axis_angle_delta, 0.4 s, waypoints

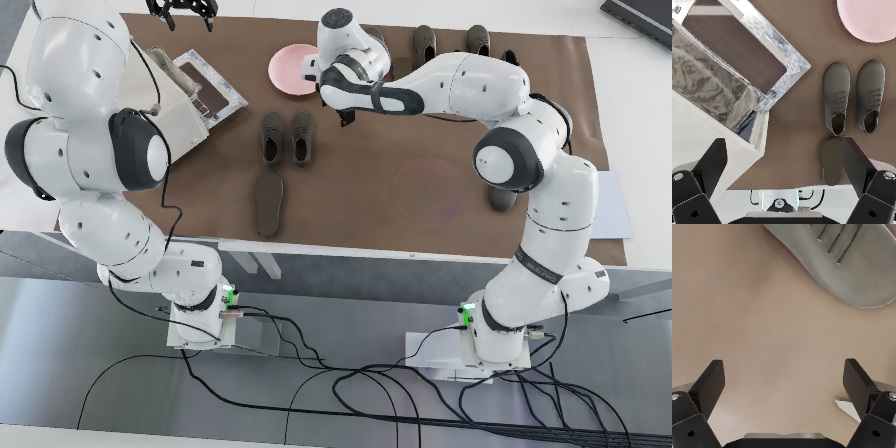R 515 68 72, -3 1 -100, 76 65 -2, 88. L 555 409 332, -8 -3 -100, 0 -100 3, 88. Camera -180 20 1085, 33 2 -94, 6 -100 0

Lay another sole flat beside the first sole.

right position: 3.9 -4.7 0.0; rotation: 0.03 -0.02 -1.00 30.5; gripper: 8.8
left gripper: 8.8
